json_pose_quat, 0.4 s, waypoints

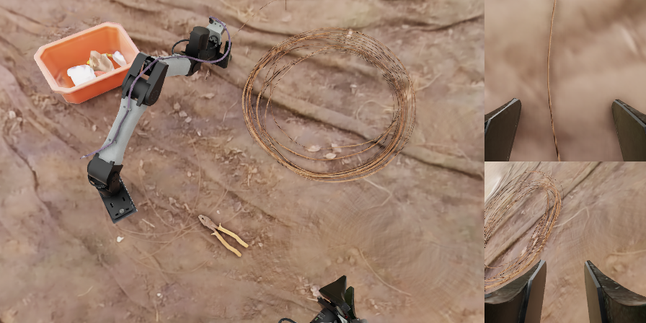R 443 -299 260, 97 22 -2, 17 -81 -57, 36. L 572 642 55, 78 37 -51, 46 -89 6, 86. Camera 161 -242 1381, 18 32 -93, 87 -50 0
{"right": {"position": [0.443, -0.299, 0.260], "rotation": [0.281, -0.703, 0.134, -0.639], "gripper": 0.036}, "left": {"position": [0.572, 0.642, 0.055], "rotation": [0.092, -0.841, -0.218, -0.487], "gripper": 0.086}}

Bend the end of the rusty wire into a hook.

{"right": {"rotation": [0.281, -0.703, 0.134, -0.640], "gripper": 0.035}, "left": {"position": [0.566, 0.630, 0.103], "rotation": [0.096, -0.853, -0.199, -0.472], "gripper": 0.087}}
